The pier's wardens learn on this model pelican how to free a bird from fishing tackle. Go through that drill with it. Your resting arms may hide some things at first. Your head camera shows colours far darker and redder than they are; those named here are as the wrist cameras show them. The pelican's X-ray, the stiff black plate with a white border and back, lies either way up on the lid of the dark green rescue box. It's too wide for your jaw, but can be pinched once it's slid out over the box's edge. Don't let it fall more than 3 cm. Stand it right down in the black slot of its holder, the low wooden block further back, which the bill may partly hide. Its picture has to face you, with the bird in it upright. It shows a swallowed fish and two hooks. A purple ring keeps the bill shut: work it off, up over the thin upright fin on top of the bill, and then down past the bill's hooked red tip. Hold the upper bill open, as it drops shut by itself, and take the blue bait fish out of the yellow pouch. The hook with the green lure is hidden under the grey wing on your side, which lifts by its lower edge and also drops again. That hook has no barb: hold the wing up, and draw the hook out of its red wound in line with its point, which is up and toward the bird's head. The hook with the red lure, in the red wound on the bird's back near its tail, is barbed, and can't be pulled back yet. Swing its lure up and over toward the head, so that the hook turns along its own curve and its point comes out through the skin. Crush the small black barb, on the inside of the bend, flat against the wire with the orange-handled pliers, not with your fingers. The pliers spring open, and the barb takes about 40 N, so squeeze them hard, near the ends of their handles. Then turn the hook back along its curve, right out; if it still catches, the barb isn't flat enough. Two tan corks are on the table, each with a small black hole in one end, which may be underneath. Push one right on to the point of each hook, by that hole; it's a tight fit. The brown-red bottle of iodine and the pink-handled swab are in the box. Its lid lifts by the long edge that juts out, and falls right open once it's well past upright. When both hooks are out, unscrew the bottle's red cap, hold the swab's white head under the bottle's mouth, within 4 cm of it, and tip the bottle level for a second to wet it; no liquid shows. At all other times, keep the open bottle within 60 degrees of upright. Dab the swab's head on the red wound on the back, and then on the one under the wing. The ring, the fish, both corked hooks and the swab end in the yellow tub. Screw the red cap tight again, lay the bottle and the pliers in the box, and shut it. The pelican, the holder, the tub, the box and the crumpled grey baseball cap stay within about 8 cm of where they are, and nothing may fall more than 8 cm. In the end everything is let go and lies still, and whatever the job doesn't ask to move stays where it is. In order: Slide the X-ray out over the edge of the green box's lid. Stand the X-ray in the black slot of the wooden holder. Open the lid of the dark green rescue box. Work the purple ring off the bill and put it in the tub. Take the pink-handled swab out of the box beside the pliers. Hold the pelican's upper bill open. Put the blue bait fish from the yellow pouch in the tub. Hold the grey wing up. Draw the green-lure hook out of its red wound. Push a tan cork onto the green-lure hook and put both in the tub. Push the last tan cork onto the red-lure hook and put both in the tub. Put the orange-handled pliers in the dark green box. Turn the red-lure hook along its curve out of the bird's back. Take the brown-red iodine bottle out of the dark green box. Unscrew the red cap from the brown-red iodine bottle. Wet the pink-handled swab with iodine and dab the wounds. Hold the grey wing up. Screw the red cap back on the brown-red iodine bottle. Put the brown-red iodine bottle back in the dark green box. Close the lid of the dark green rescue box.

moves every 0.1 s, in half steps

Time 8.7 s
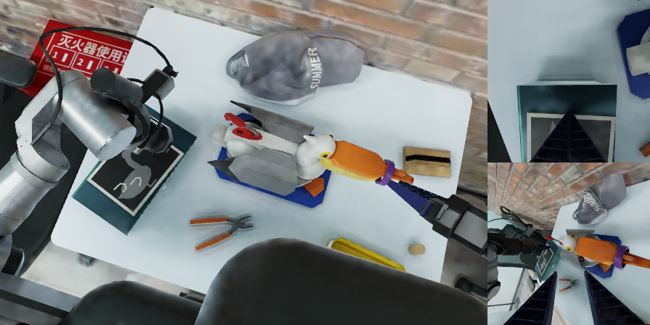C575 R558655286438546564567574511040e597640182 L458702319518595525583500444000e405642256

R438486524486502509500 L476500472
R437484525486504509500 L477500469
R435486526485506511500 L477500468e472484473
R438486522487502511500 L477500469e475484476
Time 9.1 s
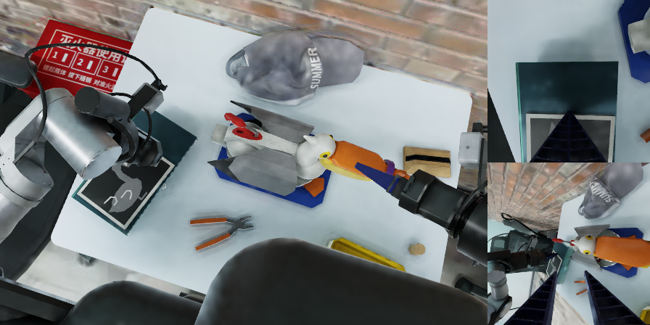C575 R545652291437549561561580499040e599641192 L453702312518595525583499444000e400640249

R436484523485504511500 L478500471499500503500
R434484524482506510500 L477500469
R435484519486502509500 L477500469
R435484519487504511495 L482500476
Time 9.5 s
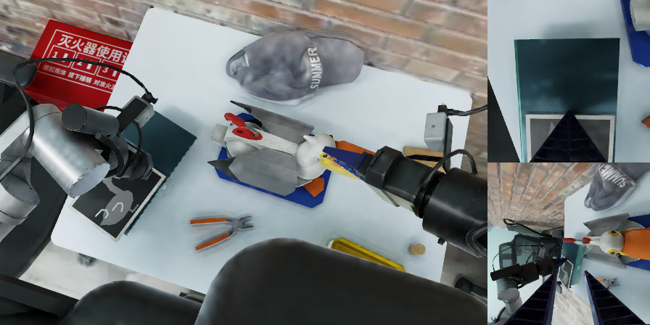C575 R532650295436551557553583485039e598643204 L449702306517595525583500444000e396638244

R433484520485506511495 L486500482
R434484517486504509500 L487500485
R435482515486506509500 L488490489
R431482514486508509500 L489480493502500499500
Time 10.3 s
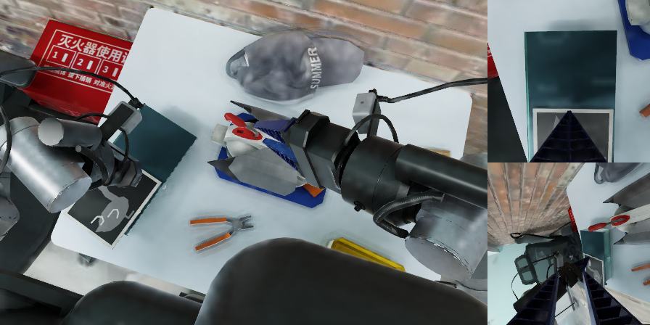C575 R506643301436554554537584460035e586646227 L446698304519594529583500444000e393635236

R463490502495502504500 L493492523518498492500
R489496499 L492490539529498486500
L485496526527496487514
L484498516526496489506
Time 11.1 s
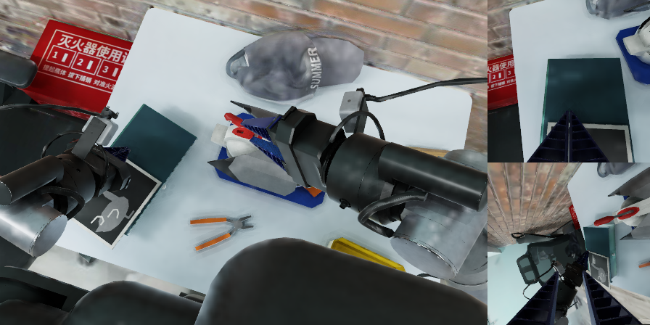C575 R503642301435554554536584459035e584646230 L444695310532575558584505447004e395632213

L475498462529496486507
L472498448531496486500
L466504433525496488506
L466506427521498487505
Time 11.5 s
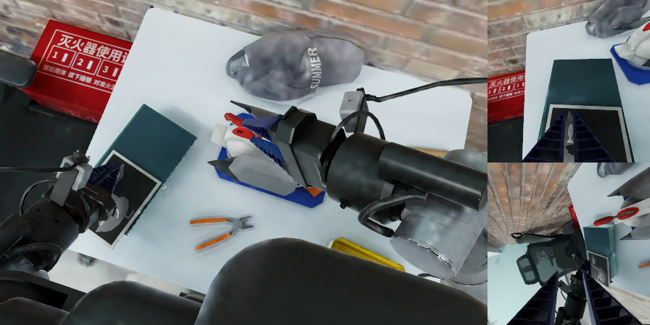C575 R503642301435554554536584459035e584646230 L439693300539552576586508450013e394617197

L473508442516500491500
L472510440511500490500
L471502438517502486500
L466508429515504489500
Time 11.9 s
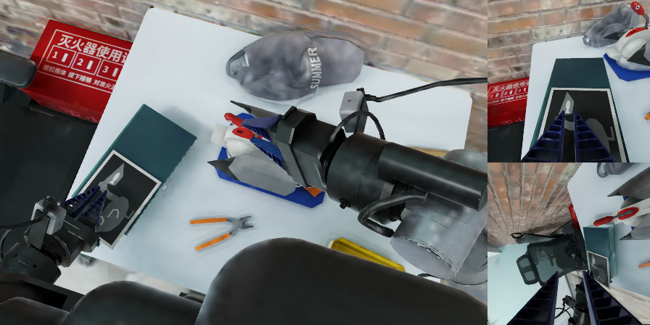C575 R503642301435554554536584459035e584646230 L433692288544538582587506451015e387606202

L465512431515506487507
L464512436515508487507
L464512436515508487500
L479510463508504493500
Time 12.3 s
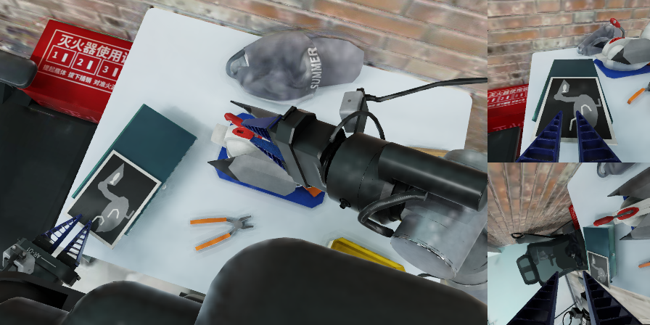C575 R503642301435554554536584459035e584646230 L427693275551524583585502447021e387610204

L482518470505502496505
L483514468510504491505
L481522462508504493500
L484518471507504496500
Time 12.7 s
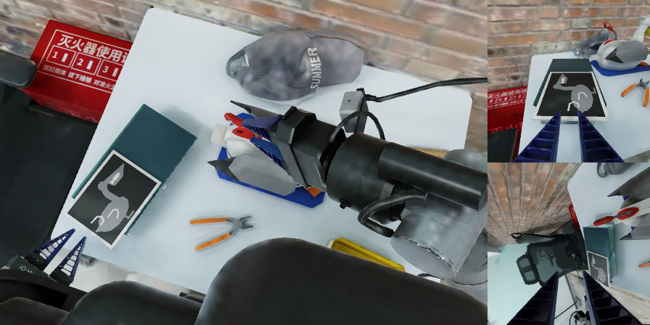C575 R503642301435554554536584459035e584646230 L424696269554516583584500445026e390617204

L491510486
L496514495
L499518496
L499518496
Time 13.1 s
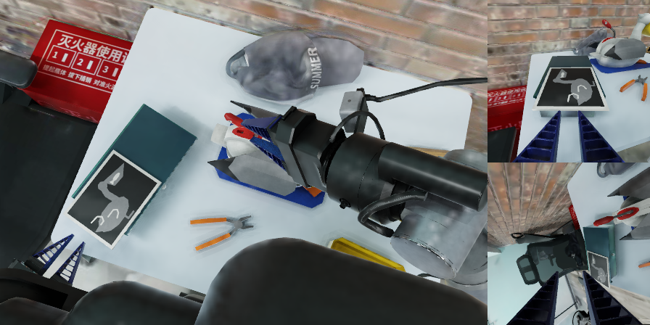C575 R503642301435554554536584459035e584646230 L422699267555515582583501445026e391621204

L499514496
L499514496501500497500
L499514496e515524495
L499516496
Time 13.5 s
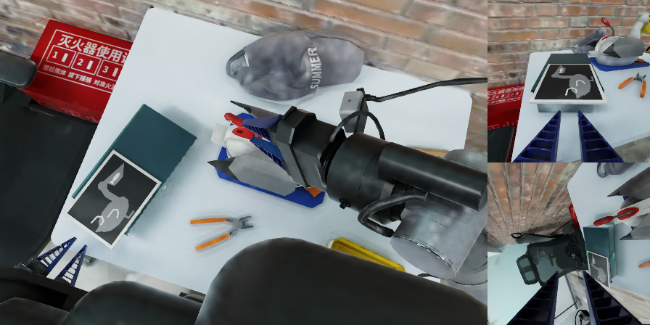C575 R503642301435554554536584459035e584646230 L422702266555514582583499445026e393624205

L496510501
L499504503476496464500
L501500502451488428500
L500502500446488419500e495506516
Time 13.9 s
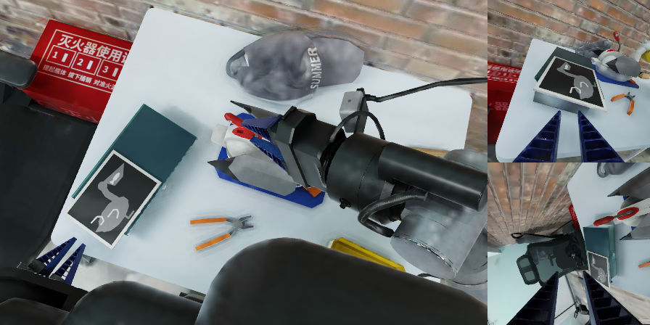C575 R503642301435554554536584459035e584646230 L422702266555514582578457455026e392625207

L504502499445488417500e501512515
L501502502447486421500
L501502502446486419500
L502502499445488417500
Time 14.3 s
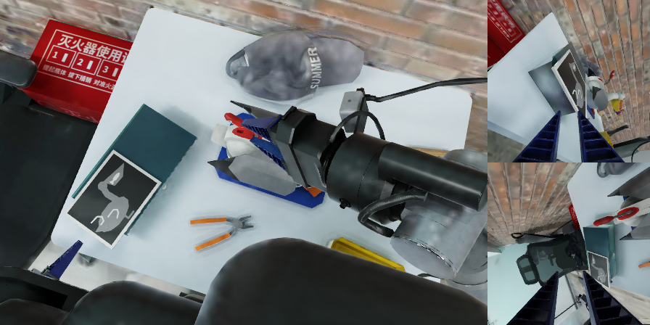C575 R503642301435554554536584459035e584646230 L422702266555513583534406493026e392627210

L502502499446488419500
L502504499469494457500
L502502499494500494500e504502492
Le505502490
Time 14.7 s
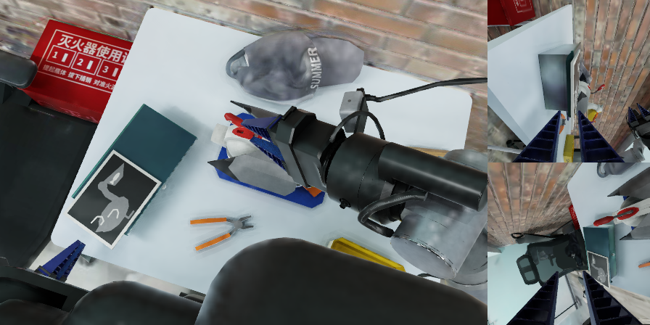C575 R503642301435554554536584459035e584646230 L422702266555514582508401512026e392629212

L497500503
hold
hold
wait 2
L512502517
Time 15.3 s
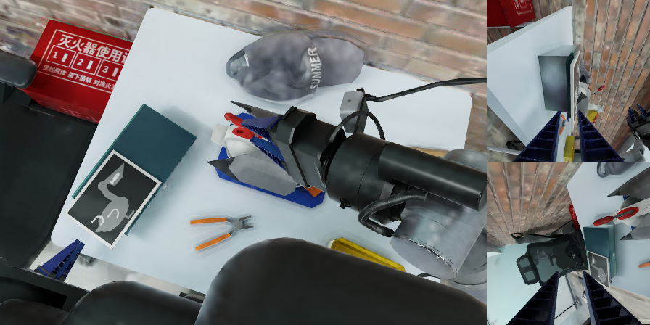C575 R503642301435554554536584459035e584646230 L422702266555515582508401512026e392628212

L524502534500502500500
L527498544502502499496
L526498542
L514498525502500499475
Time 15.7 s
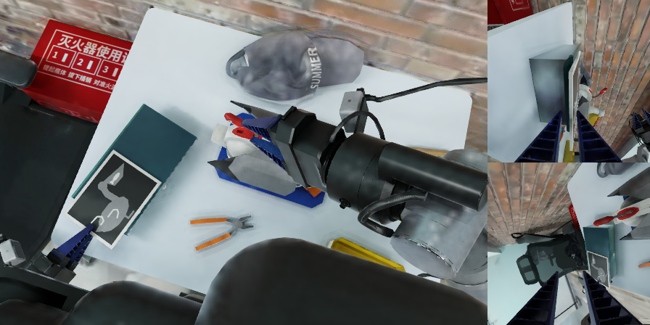C575 R503642301435554554536584459035e584646230 L428703274556514582508401512016e391628214

L502496508502500499477e504500492
L498498501500500500491e503500491
L496504499498498501494
L497504499498500501494
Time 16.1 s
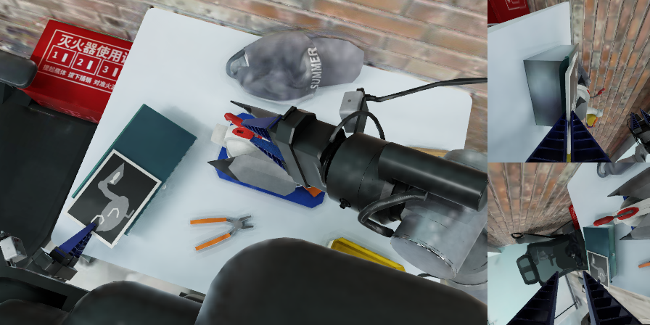C575 R503642301435554554536584459035e584646230 L428702274556513582507401511006e392628213

L497504499499500503494
L497460499509500495494
L497418497519500487494
L506436506523500505500
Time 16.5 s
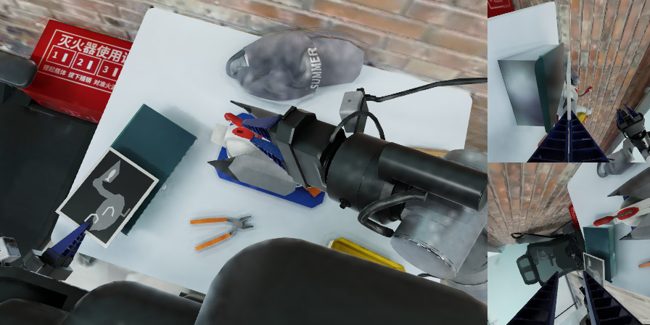C575 R503642301435554554536584459035e584646230 L428693274556504582505400502004e391625212

L519468519525500524500
L525478524524502528500
L524478522524502528496e503490478
L524476522524502528496e506492475
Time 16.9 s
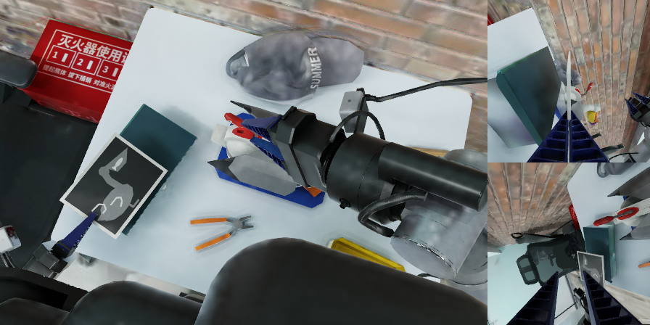C575 R503642301435554554536584459035e584646230 L433688279557502582526405484004e390623209

L522476522526500527496
L522476522526502527496
L523478520523502526496
L523478520523502526496
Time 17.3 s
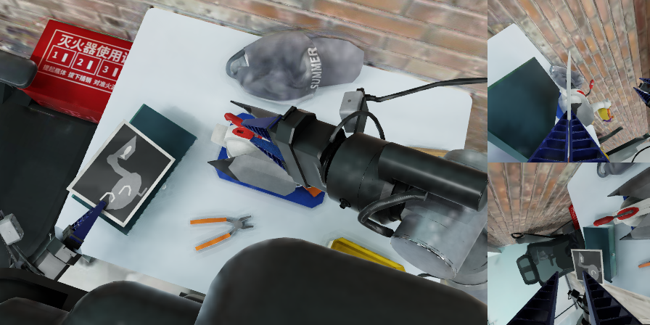C575 R503642301435554554536584459035e584646230 L438684283558499581544417467004e391621206

L525478519526502527496
L523476520526502527496
L523476518526502527496
L525476517526502527496
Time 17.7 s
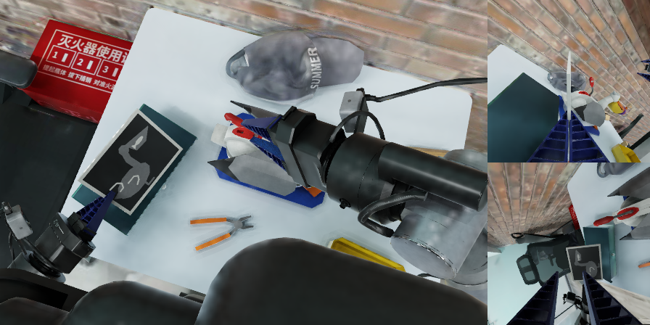C575 R503642301435554554536584459035e584646230 L443680287560496580560436452004e392621204

L525478519525502525496
L525478519525502525496
L523478520526502527496
L525476517526504527496
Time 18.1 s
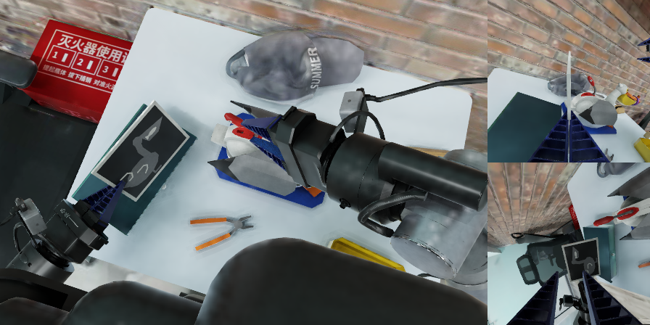C575 R503642301435554554536584459035e584646230 L449676291563495577570460441004e393622202

L525476517526504527496
L525478517526502527496
L525478517526502527496
L525478517525502525496
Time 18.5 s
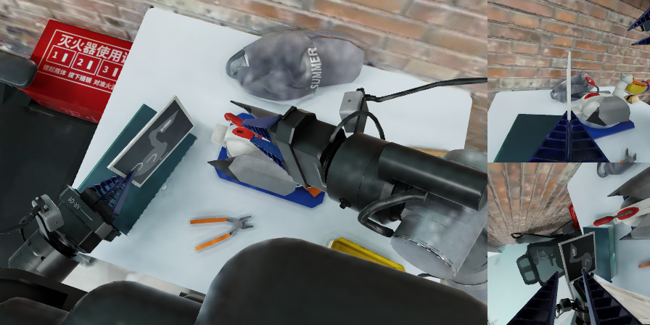C575 R503642301435554554536584458035e584646230 L454672294566494575574487434004e395623201

L525476517525502525496
L527476519526504527496
L527476519526504527496
L527476519526502527496
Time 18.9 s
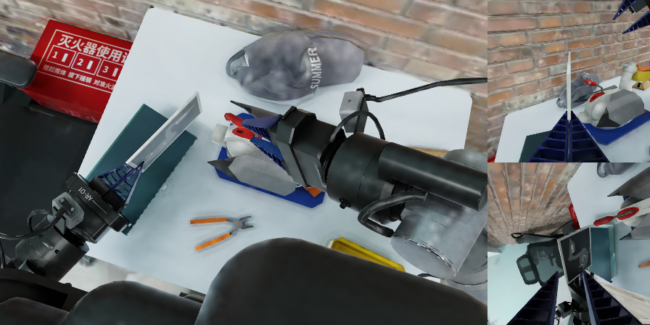C575 R503642301435554554536584458035e584646230 L459668298569495572572516433004e396625200

L526476517528502527496
L528476516527504525496
L526478517525504525496
L526476517526504527496
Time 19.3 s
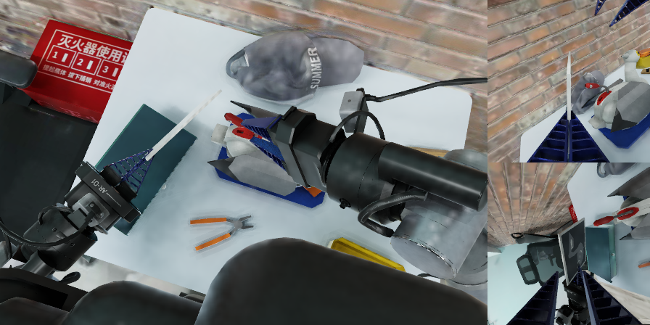C575 R503642301435554554536584458035e584646230 L464665301571495570566539436004e397626200

L528476516526504527496
L528476516527504525496
L526476517527504525496
L526478517526502527496
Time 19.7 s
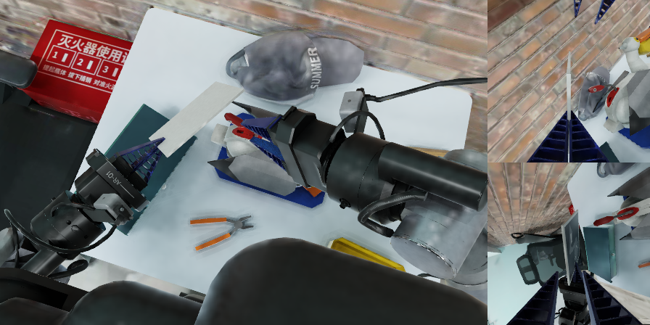C575 R503642301435554554536584458035e584646230 L469661304574497567553564444004e398628201

L528478514526504527496
L528476514527504525496
L526478515528504527496
L515484508515502514496
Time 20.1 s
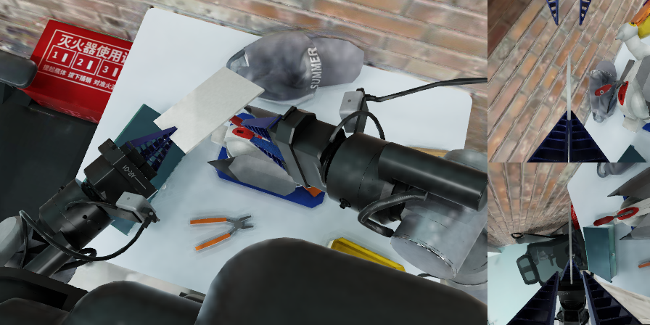C575 R503642301435554554536584458035e584646230 L475658307576500565536583457004e398630204

L507492502
hold
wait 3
R486512515
R471522528
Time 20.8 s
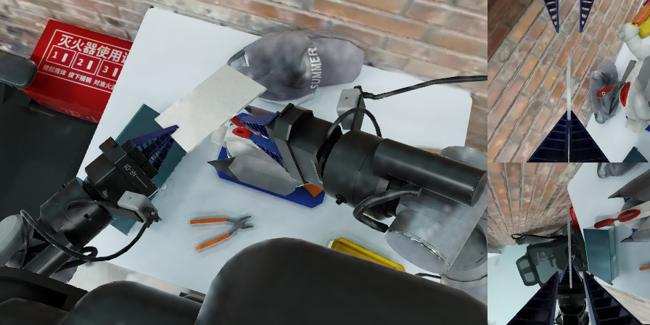C575 R501644304436554554536584459035e582646231 L476657308576500565536584459004e398630204

R478514516
R481512513500498500494
R477514520501498502494
R476514518
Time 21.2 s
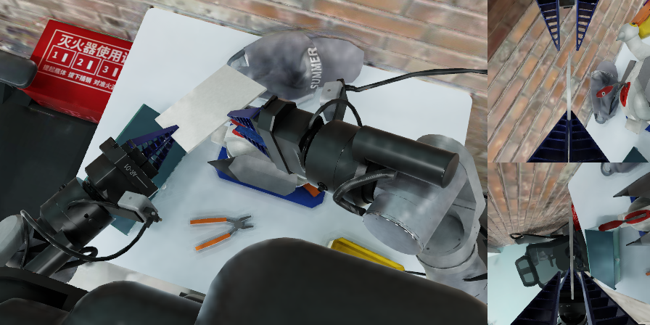C575 R497647307435554553536584459030e579647232 L476657308576500565536584459004e398630204

R489508510
R487506506500500500490
R486508509502500499490e505494509
R485508507500500500495e507492508
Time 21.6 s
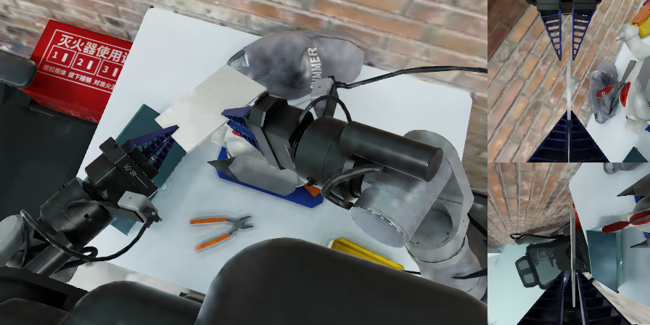C575 R495648309435554554536584459020e578647234 L476657308576500565536584459004e398630204

R492510507
R490506508
R488506508
R487506506
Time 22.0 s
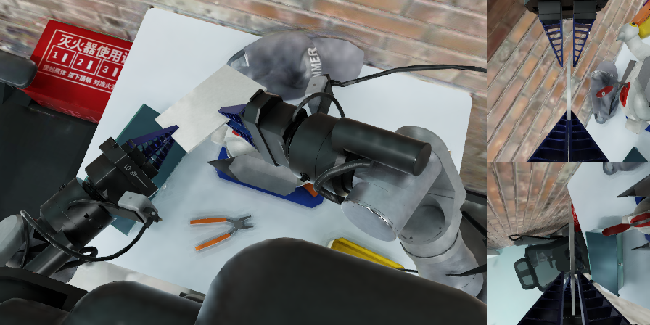C575 R493650311436555554536583458020e578646235 L476657308576500565536584459004e398630204

R492502502500498500479
R496498499501498502479e508494504
R498498501501500502493e509496501
R498496501
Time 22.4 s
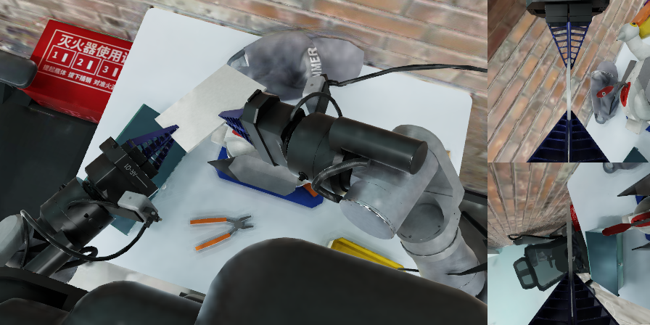C575 R493651311435555553536583458004e579646235 L476657308576500565536584459004e398630204

R498496501
R498496501
R498496501
R498496501
R498496501
R498496501
R498496501
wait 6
L500500500500500500526
L500500500500500500526
L500500500500500500518
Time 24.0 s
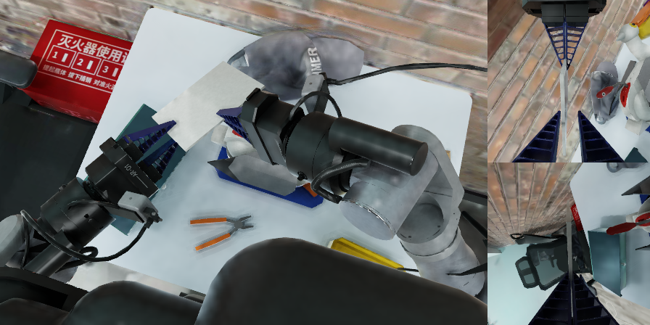C575 R492650311435553554535584459004e578646235 L476657308576500565535584459027e398630204

R504508499
R504508499
R502506499
R502506499
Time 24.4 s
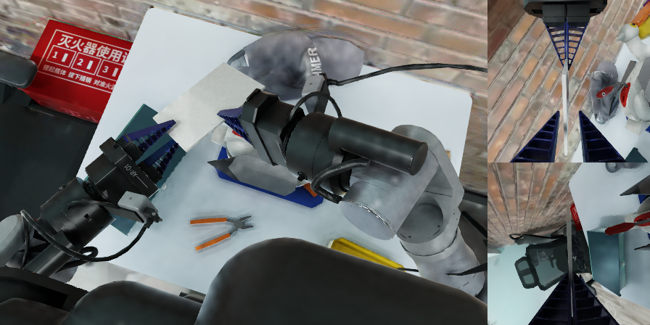C575 R492650311435554553535584459004e578646235 L476657308576500565535584459029e398630203

L475500481
L452500461
L440506457
R531506505496502501496 L454520462491496497500
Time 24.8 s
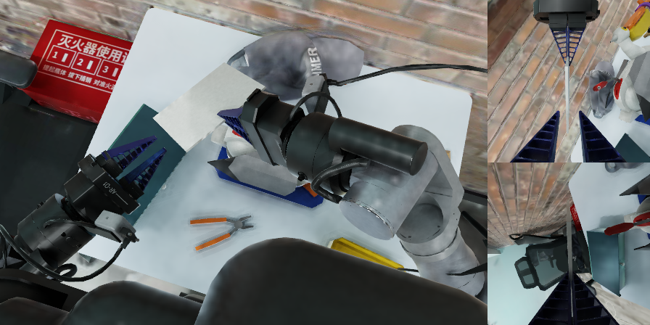C575 R493650311434554553535584458004e579646235 L468657300576500565536583458029e398624197

R559508508492504502496 L468536466482494491500
R576506515492508502496 L474540464480494490500
R547502508494506502496 L482528476487496494500
R549504507494506502496 L482528478487494492493
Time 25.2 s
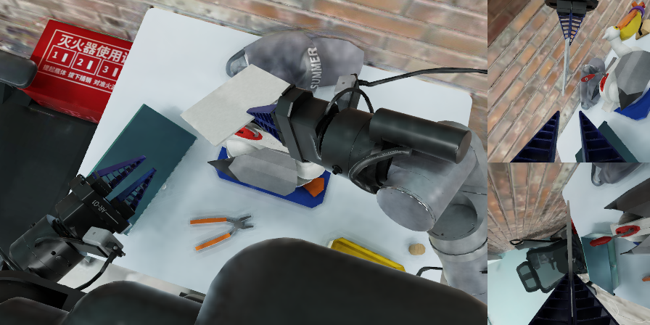C575 R504652312435556552532582453004e585644231 L463663294574502567542576451028e400621192

R561504507490506503496 L479534469484494489493
R578506514490508501496 L475542462479494488500
R547502508494504502496 L482528478487496494500
R549502507492506502496 L482526476487494494500
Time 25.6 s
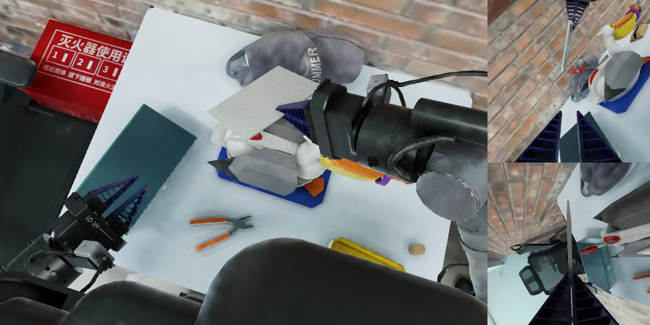C575 R515652314436557552530580448004e590642229 L459669289572505569548568445023e401619190

R561502507488508502496 L477532469484494489500
R578502513487512500496 L473542463479494488500
R547498508494506500496 L482528476487496494500
R547498508491506499496 L484528476487494494492
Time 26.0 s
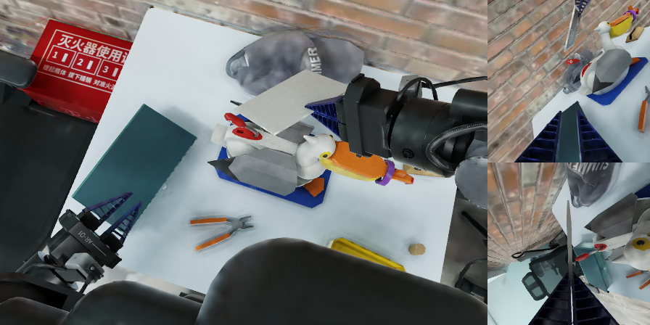C575 R527653315439561550526576440004e594640228 L455675283570508571554558440023e402618188

R561500507487508498496 L479532469482492489492
R576498513487512498496 L473540463480492490500
R547498508492508501496 L482526476487496494500
R546500506489508499496 L482528478487496494500
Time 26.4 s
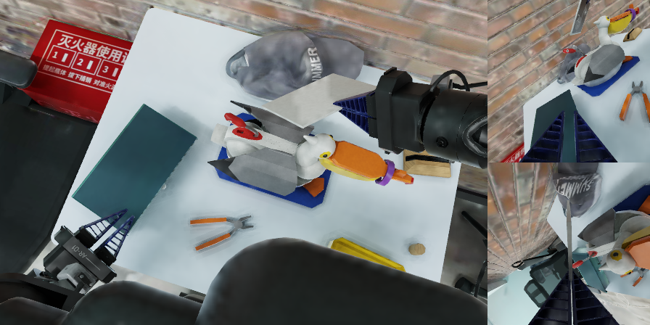C575 R539654316442566547523569431004e598635228 L451682276568511573561547436015e403617187

R562502503484510497496 L480534471484494489500
R576500507484514495496 L476540464480494490500
R546498504491508497496 L484526478487496494500
R545500502488508495496 L485526480487494494493
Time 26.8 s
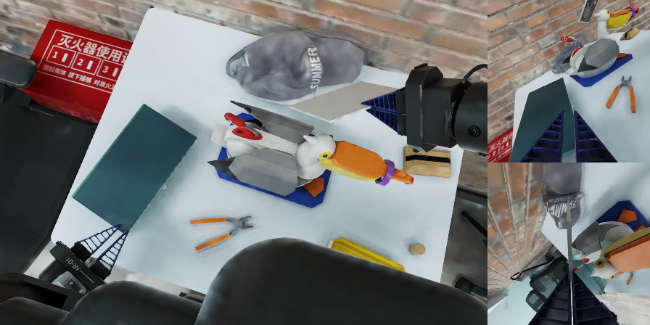C575 R550655317447572545520562424004e601632229 L447688271566515573565537434015e403617187

R561506499484512495496 L481534473484492489493
R573508499481516494496 L477540468481492487500
R544504498488510495496 L486526483487496494500
R542506499488508495496 L489528487487496494500
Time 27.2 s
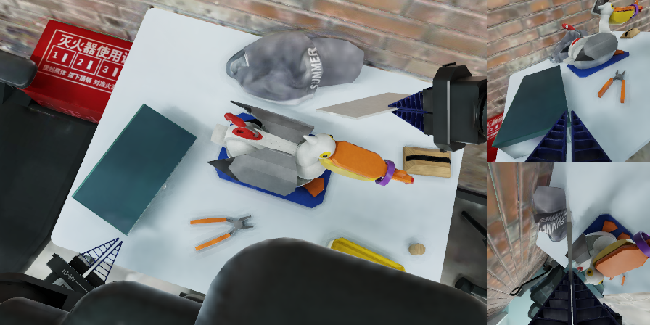C575 R563657316454579539515551415004e604626230 L444695266564519574571523433008e403618188

R557514494483512493496 L486540483482494489500
R563516494480514492496 L485544480482494489500
R561522493480514492496 L493546492481494487492
R563528494480516490496 L498552501479492486492
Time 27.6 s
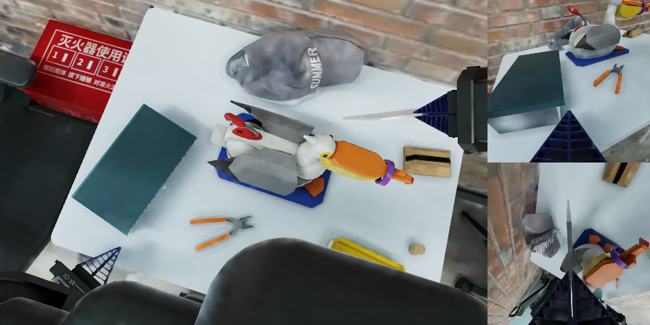C575 R576661314462587532509538408004e606622232 L442704263563523574575507435000e402621190

R554526493482514491496 L499546504482494489500
R553526493480514490496e512464511 L499524503490498495500
R560532491477516487496e510460518 L498508501
R551524494482512489496 L500502500
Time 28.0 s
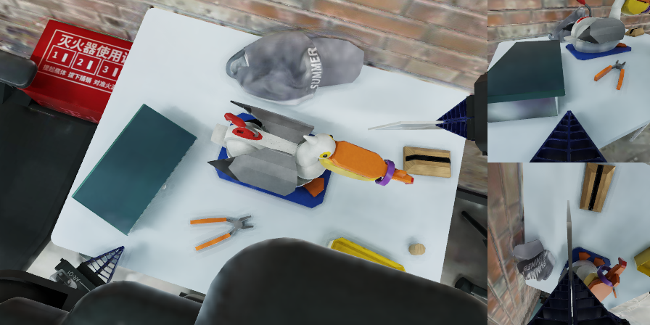C575 R587668312472594522501523403004e607616235 L442708263562526574576500435000e402624192

R547524489480512490496
R555526488475516487496
R537518492482512491496
R529516491485508494496e497474518
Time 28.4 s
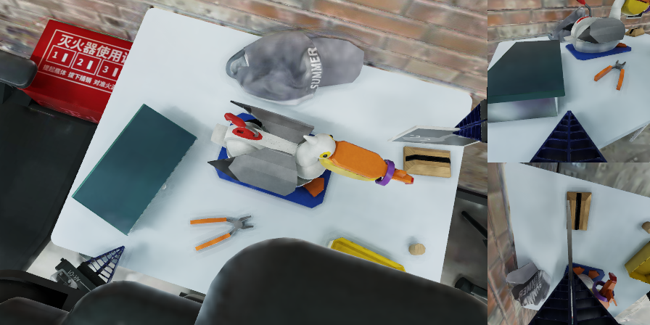C575 R596673310480598510494509401004e606612240 L442708263562526574576500435000e402624192

R530520488483508493496e494472521
R536518488484510490496
R517518494492506494496
R504520499
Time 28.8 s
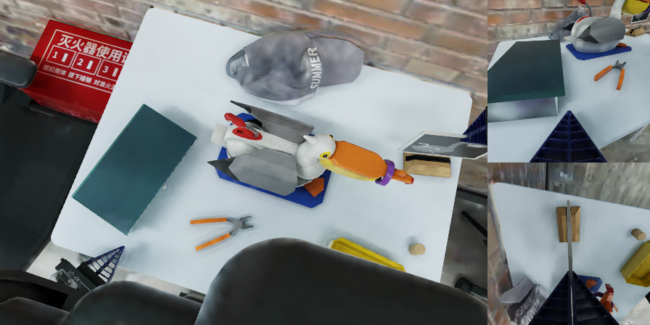C575 R601676308485599502489501401004e604609243 L442708263562526574576500436000e402624192

R500518500
R501516497
R502514499e499492504
R502516499497500499496e499490504
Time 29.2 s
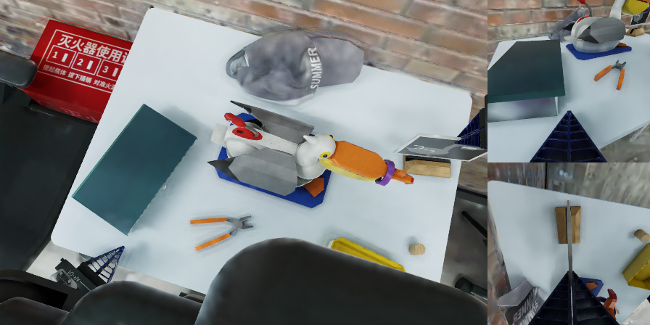C575 R601680308485599502489500401004e604610243 L442708263562526574577500436000e402624192

R508512499
R503510501
R498504501
hold
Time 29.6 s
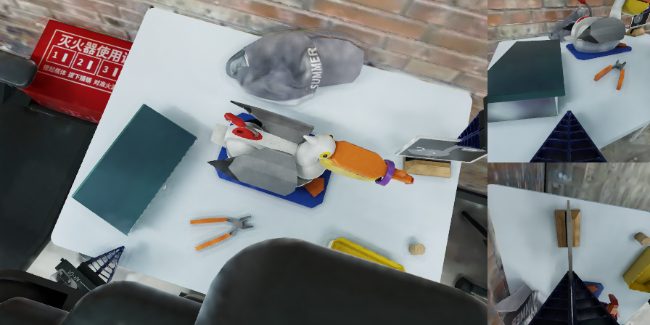C575 R601682308486599501489500401004e604610244 L442708263562526574577500436000e402624192

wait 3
R504508501 L509502516
R506516500 L518506530
R502512499 L514500525
R500514500 L513500519
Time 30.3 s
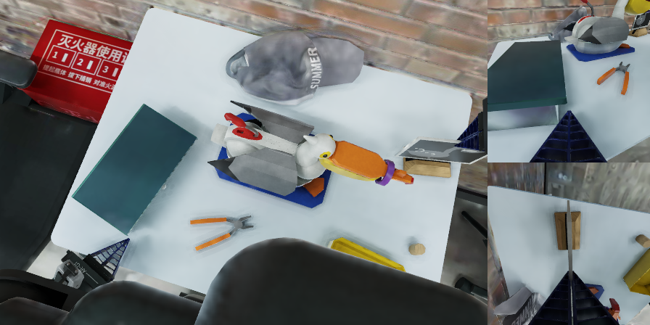C575 R602684308486599502489500401004e604610244 L444709267562526574577500436000e402626193

R500518500 L513504521
R499518498 L516502524
R499514498 L512500517
R498514501 L507498508
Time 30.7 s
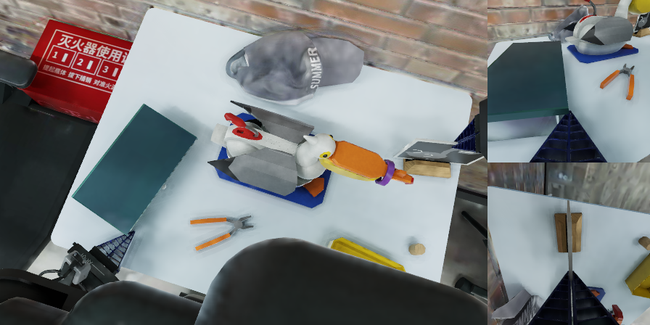C575 R602687308486599502489500401004e603611244 L446709271562526574577500436000e402627194

R498514501
R498514501
R501516502
R500516500
